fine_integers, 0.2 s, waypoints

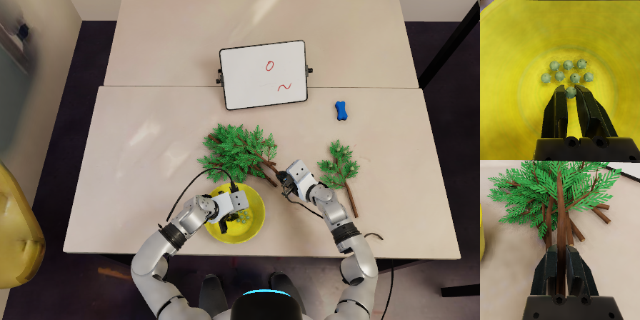R 424 -50 63, 58 67 -46, 74 -67 -4, 8. L 311 76 31, 16 -49 -86, -94 -33 2, 11. Camera 59 41 1008, 40 3 -92, 3 -100 -1
42408,-5029,6253,-21702,-9255,-12872,849,31057,7569,3087,22541,-15825,6048,1067

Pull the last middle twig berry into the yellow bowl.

43589,-3584,5618,-21791,-9438,-13176,0,31135,7563,3207,22577,-15817,6143,944
